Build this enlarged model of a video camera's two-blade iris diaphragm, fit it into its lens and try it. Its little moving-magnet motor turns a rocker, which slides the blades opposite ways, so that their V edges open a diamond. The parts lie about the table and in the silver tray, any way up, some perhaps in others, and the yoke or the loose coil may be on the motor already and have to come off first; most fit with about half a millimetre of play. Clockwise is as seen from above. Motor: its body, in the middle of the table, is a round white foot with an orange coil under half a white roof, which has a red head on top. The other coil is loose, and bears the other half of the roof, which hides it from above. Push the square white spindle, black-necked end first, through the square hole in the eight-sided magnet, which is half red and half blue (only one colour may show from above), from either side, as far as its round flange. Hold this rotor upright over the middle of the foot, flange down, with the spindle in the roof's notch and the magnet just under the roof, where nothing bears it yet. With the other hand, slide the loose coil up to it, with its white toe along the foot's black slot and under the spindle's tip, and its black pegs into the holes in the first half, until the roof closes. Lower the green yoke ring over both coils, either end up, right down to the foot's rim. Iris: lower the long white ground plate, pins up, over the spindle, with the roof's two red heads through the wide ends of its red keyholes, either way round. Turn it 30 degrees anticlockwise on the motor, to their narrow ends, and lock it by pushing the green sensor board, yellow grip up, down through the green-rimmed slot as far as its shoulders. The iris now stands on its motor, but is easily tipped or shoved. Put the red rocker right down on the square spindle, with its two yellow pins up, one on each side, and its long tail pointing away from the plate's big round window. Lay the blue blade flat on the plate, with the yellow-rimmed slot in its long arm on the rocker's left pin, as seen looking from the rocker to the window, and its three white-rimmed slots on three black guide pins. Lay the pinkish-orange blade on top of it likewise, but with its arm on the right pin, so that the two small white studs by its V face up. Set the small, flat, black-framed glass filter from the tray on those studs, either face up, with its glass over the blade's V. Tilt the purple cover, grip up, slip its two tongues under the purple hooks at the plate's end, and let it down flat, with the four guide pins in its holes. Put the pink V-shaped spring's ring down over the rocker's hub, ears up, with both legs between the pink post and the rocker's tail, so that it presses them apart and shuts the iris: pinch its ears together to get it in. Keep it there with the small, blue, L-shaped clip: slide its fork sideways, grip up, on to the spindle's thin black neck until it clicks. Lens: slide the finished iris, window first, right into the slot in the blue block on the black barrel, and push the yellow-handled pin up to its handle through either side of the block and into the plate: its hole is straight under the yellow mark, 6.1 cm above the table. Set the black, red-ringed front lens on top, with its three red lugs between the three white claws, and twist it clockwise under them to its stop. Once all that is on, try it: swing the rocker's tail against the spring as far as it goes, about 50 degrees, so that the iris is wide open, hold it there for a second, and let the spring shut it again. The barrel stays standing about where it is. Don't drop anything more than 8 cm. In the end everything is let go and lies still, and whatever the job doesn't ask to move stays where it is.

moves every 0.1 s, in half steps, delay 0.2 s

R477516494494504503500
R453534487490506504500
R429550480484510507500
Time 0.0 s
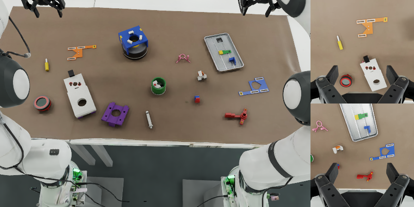C564 R600676430496600497600503495087e605621313 L396686433499600496600501505088e402621316

R414558476482512507500
R411560473480512508500
R434542479484510507500
R436540479484510507500
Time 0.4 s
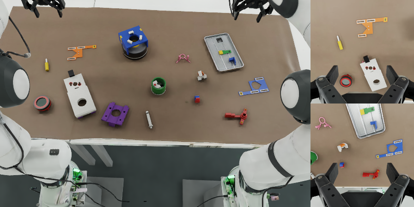C564 R592682428494599491600505492087e604621315 L396686433499600496600501505088e402621316

R432542477484512507500
R422548473483514508500
R435540477484510507500
R432542477484510507500
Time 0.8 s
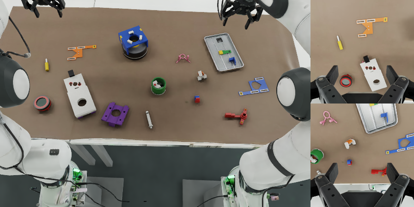C564 R583689426491598484599507487087e603622318 L396686433499600496600501505088e402621316

R429544477483512506500
R419550473482512507500
R435540477484510504500
R432542477483510506500
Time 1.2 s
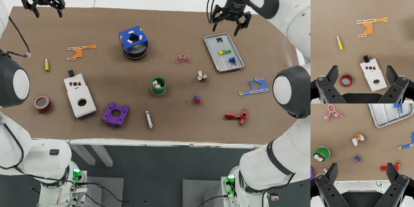C564 R573696423487597477598509482087e601623321 L396686433499600496600501505088e402621316

R429542477483512506500
R421548474482512507500
R436538479484510504500
R434540479484510504500
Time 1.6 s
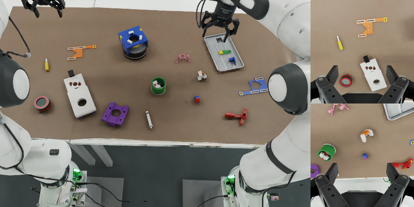C564 R564703420484594470597509478087e600625325 L396686433499600496600501505088e402621316

R428542479483512506500
R418548477480514506500
R434538484484510504500
R432542486484510504500
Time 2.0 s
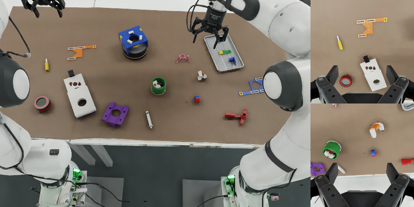C564 R554709417481591464596509473087e598627328 L396686433499600496600501505088e402621316

R427542486484512504500
R418546486483512506500
R431536493487510504500
R428540493486510503500
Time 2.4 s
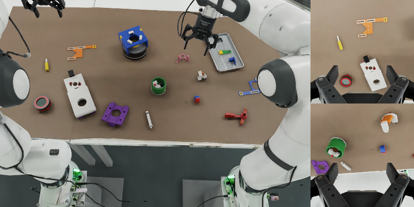C564 R545716413478587457595508469087e595630332 L396686433499600496600501505088e402621316

R425542493484512504500
R417546490482512504500
R431538496486510503500
R429542494486510503500
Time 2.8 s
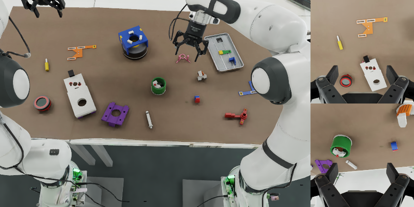C564 R536723410476583451593506465087e593633336 L396686433499600496600501505088e402621316

R424544491484510504500
R421546488483512503500
R434536493486510503500
R441534494489510503500
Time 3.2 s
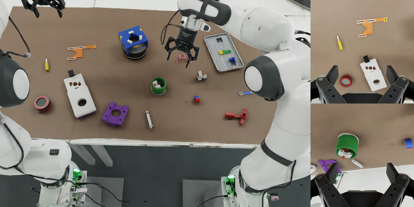C564 R527730407473579445592504461087e590637341 L396686433499600496600501505088e402621316

R446528494489508503500
R451524493490508501500
R455522494492508503500
R462514498493506501500
